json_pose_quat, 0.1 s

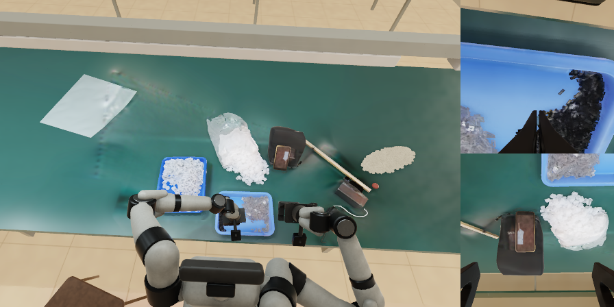R 278 -247 340, 55 2 -83, -2 100 1, 89. L 305 -33 67, -1 -1 -100, -13 99 -1, 1. Camera -92 -6 1215, 57 0 -82, 5 -100 3
{"right": {"position": [0.278, -0.247, 0.340], "rotation": [0.288, -0.005, 0.957, 0.009], "gripper": 0.089}, "left": {"position": [0.305, -0.033, 0.067], "rotation": [0.006, 0.067, -0.998, 0.007], "gripper": 0.001}}

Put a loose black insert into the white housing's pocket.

{"left": {"position": [0.306, -0.031, 0.070], "rotation": [0.005, 0.073, -0.997, 0.003], "gripper": 0.000}}
